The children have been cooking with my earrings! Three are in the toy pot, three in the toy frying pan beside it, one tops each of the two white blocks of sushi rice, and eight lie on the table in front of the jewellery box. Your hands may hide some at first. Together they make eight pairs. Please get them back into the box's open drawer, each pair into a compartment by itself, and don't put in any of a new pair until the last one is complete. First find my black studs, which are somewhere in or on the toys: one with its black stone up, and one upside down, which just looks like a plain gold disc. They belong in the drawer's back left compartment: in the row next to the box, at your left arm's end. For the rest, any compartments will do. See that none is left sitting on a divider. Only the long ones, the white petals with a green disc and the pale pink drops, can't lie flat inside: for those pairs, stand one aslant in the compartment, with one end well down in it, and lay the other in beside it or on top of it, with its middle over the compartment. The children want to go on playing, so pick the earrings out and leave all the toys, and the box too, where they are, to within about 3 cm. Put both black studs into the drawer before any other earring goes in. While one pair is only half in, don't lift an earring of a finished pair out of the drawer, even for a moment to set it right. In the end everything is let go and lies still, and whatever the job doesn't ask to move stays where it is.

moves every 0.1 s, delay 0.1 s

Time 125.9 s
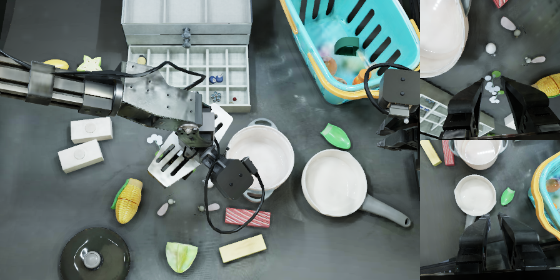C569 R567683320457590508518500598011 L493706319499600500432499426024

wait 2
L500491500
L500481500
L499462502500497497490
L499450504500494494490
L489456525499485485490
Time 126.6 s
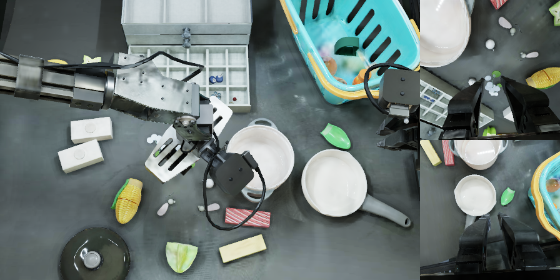C569 R567683320457590508518500598011 L493698319501600500433501426024

L479469545498478478490
L473487558495471474490
L472498556492469472490
L471505553488470471490
L471507553486471471490
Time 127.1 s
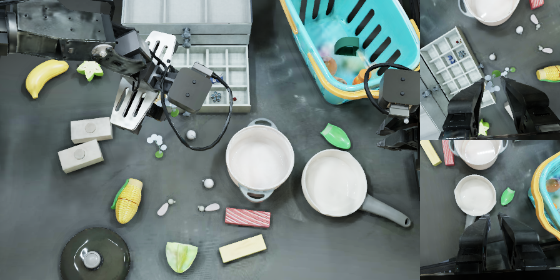C569 R567683320457590508518500598011 L485685337539592499465514407024

L469511557486474475490
L467516559486477480490
L473529544488484488490
L481538528490488493490
L490542509492494499490
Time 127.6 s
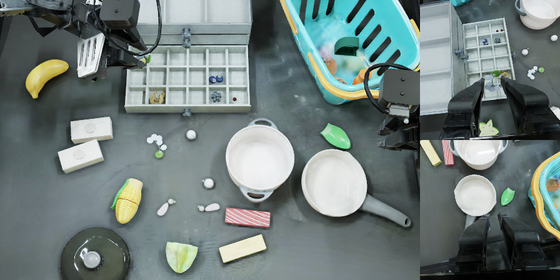C569 R567683320457590508518500598011 L474688360568573501495506400024

L493540501494496501490
L494530498495497503490
L494521497495497503490
L494517497496498503490
L494516497496499503490
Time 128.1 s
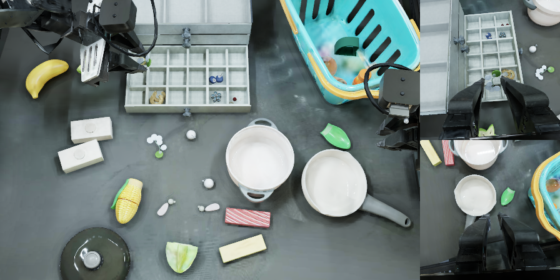C569 R567683320457590508518500598011 L473695362570571501498503400024

L494516496496499504490
L494516497496499503490
L495512498497499502490
L496507500
L498504499
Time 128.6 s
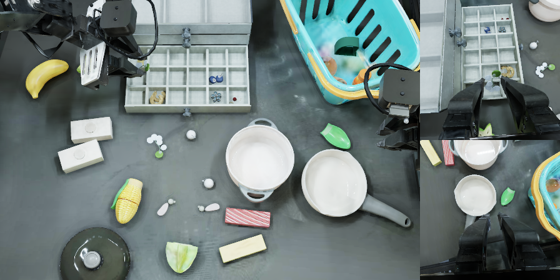C569 R567683320457590508518500598011 L472698362569573500499500400024

L500502499
hold
hold
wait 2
L499505502
L499510503
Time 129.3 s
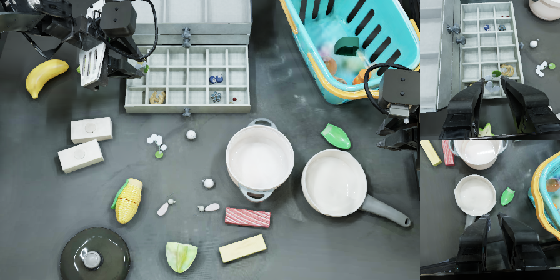C569 R567683320457590508518500598011 L472699362568573499499500400024

L499514503
L499516501
L499513501
L499511501
L499506500
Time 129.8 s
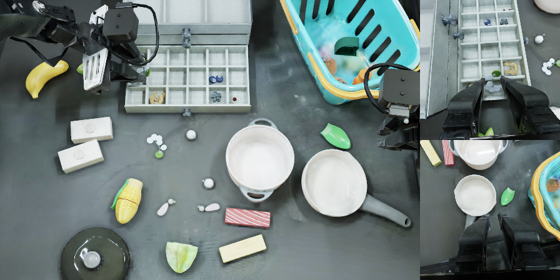C569 R567683320457590508518500598011 L472704362569573499499500400024

L499503500
L498502500500500501514
L498501500500500501505
hold
hold
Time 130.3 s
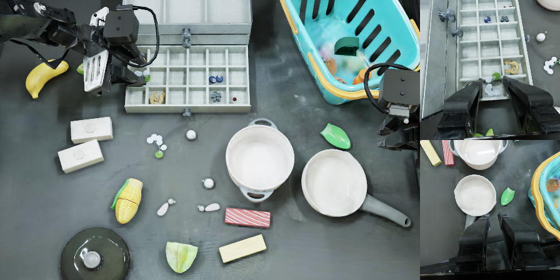C569 R567683320457590508518500598011 L472705362568573499499500400031

hold
hold
hold
hold
hold
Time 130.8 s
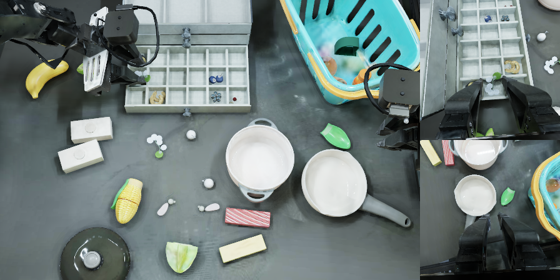C569 R567683320457590508518500598011 L472706363568573499499500400029

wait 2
L503487500501500499500
L505475500502500498500
L508472483507507504500
L512475468512513510500
L514485462517523517500
L513492466519530521500
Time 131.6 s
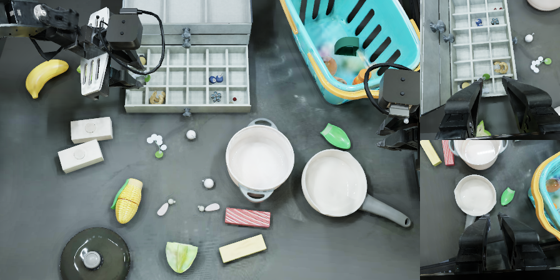C569 R567683320457590508518500598011 L472700356560580499493504400029

L510495474519533523506
L509495478518534523506
L509497479515534523506
L509498479512534524500
L511499472508534523500
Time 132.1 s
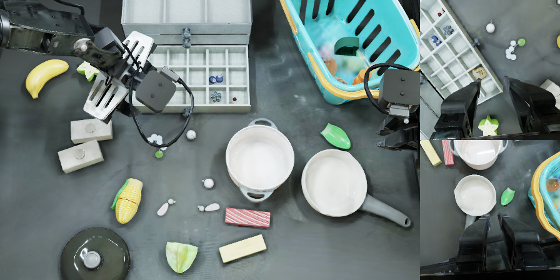C569 R567683320457590508518500598011 L474699344527596498444514418036

L513500467506534523500
L513506465504526516500
L514512466502518510500
L511515478501509504500
L509515489500505501500
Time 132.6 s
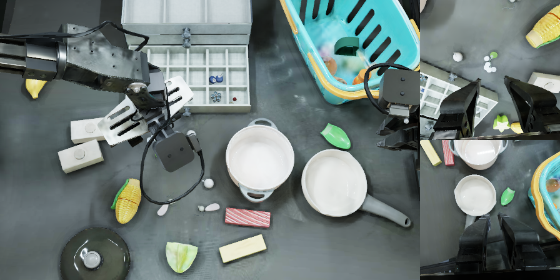C569 R567683320457590508518500598011 L477703331499600500416499446037

L507508496
L506503498
L505499498
L505499498
L505499498
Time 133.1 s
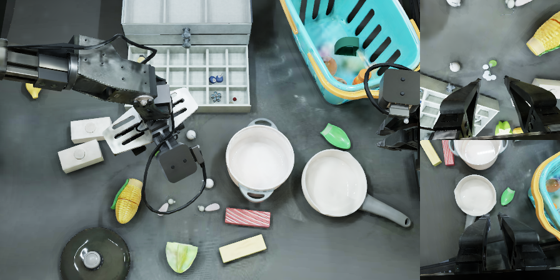C569 R567683320457590508518500598011 L478706329498600500415498448037

L505499498
L504498498
L503498499
L501499499
hold
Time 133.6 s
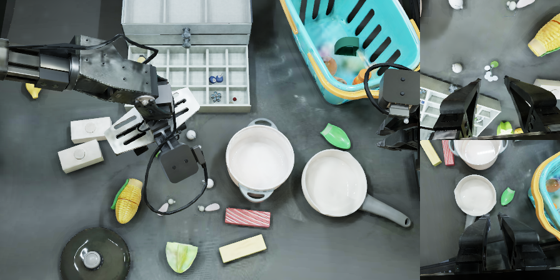C569 R567683320457590508518500598011 L479706329499600500414499448037

hold
L500507499500502500500
L500515500500504500500
L498519500500503500500
L496519499
L495516499
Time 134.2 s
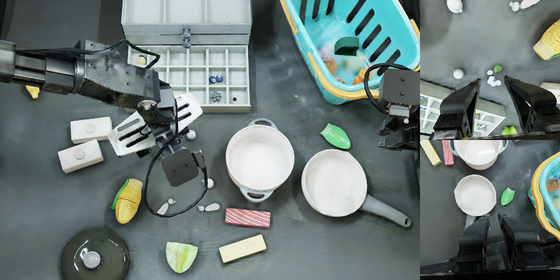C569 R567683320457590508518500598011 L480710329501600500413500451037

L495514499
L495510500
L495506500
L494504500
L494504499
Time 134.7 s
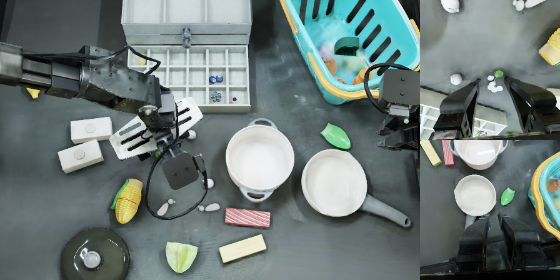C569 R567683320457590508518500598011 L480713329501600500413501451037

L494504499
L495503500
L495503500
L494504499
L494504500
L494504500
L495503500
L495503500
L494504499
L495503500
L495503500
L495503500
L495503500
L495503500
L495503500
L495503500
L496503500
L495503500
L495503500
L495503500500500502463
L495503500500500502463
L496503501500500501476
L497503501500500501476
L497503501500500501476
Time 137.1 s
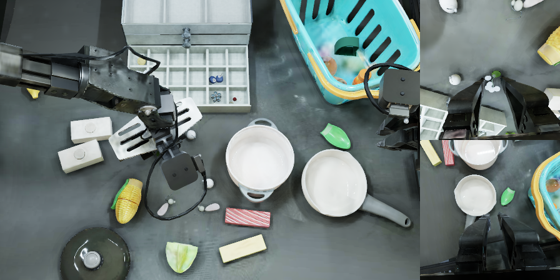C569 R567683320457590508518500598011 L480713329500600500413500452024

L499494501500500500490
L502485501501500499490
L500479501500500500490
L499473500500500500490
L503477501
L506483501
L507488501
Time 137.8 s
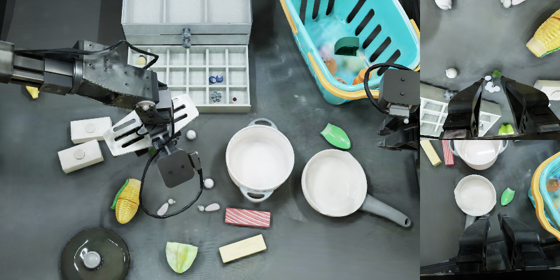C569 R567683320457590508518500598011 L477709329497600500412497452024

L506489501
L507489501501499497490
L505492501
L503496501
L501498500
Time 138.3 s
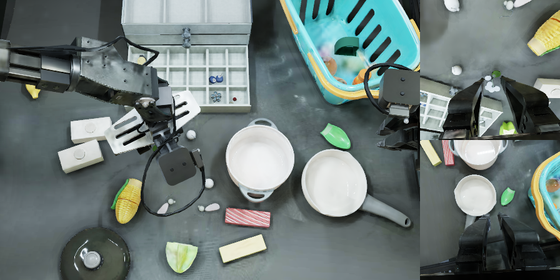C569 R567683320457590508518500598011 L479706329499600500413499452024

hold
hold
hold
hold
L500490500
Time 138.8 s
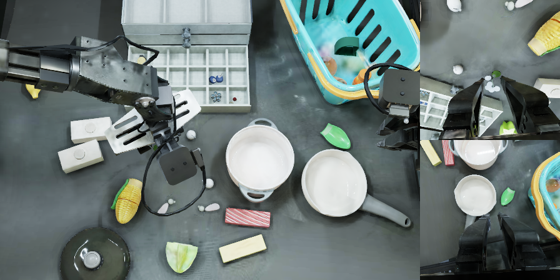C569 R567683320457590508518500598011 L479706329499600500413499451024

L500481500
L501463502499494495490
L500451504499487491490
L498457518498476484490
L494469533496468479490
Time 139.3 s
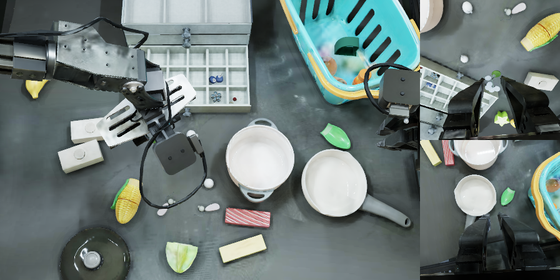C569 R567683320457590508518500598011 L479693329506600500418505443024

L490486541493464477490
L489496540491464477490
L489503537487465477490
L489504537485466476490
L487507545483467477490
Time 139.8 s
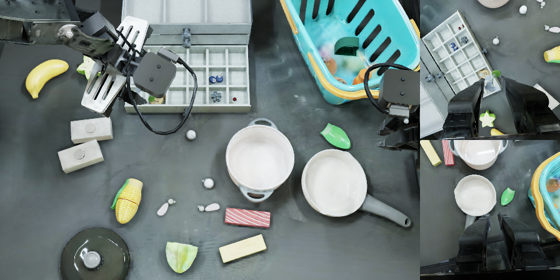C569 R567683320457590508518500598011 L476686344542591499462517409024

L485511550482469479490
L485522544485477485490
L487532535489484491490
L492536518492491497490
L495535507494495500490
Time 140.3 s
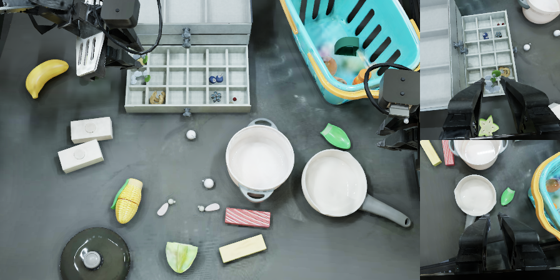C569 R567683320457590508518500598011 L472690361565576500496504400024

L496526502496497502490
L495518501497497502490
L494514500498498502490
L494512500498499502490
L494512500498499503490
